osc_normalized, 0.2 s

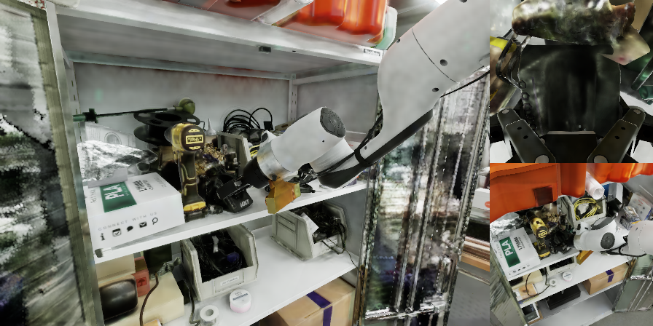R 748 208 348, 72 35 -60, 44 -90 0, 86. Camera 172 452 572, 87 -45 -21, -46 -89 0

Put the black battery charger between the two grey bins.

[-0.016, -0.011, 0.049, 0.000, 0.000, 0.000, -0.03]
